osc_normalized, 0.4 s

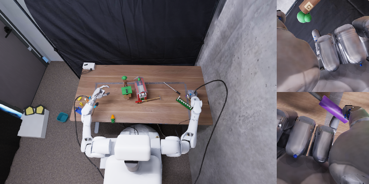R 564 -519 46, 2 2 -100, -85 53 -1, 10, tips -52 -153 230, -51 -173 232, -28 -145 135, -6 -146 132, 13 -153 122. L 526 271 255, 10 -99 -11, 99 12 -11, 55, tips -76 135 219, -77 202 220, -37 152 123, -16 154 122, 3 162 113. Camera -103 -32 1455, 46 2 -89, 1 -100 -2

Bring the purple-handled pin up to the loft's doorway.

[-0.135, 0.061, 0.090, 0.084, 0.019, 0.199, 1.00, 0.000, 0.000, 0.000, 0.000, 0.000, 0.000, 0.000, 0.000, 0.000, 0.000, 0.000, 0.000, 0.000, 0.000, 0.000, -0.088, -0.254, 0.109, -0.016, 0.044, -0.141, -0.13, 0.000, 0.000, 0.000, 0.000, 0.000, 0.000, 0.000, 0.000, 0.000, 0.000, 0.000, 0.000, 0.000, 0.000, 0.000]
